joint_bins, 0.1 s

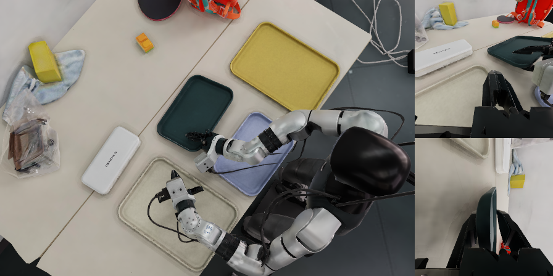R joints -76 5 77 43 14 51 -14, 396 83 37, 85 20 -48, 51 -9 86, 32. L joints -26 47 0 11 -33 26 -35, 370 203 81, 75 -53 -40, -55 -83 6, 0. Camera 193 290 1217, 14 -19 -97, -82 -57 0

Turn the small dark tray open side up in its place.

127 123 127 124 131 124 137 140 128 128 128 128 128 128 128 0
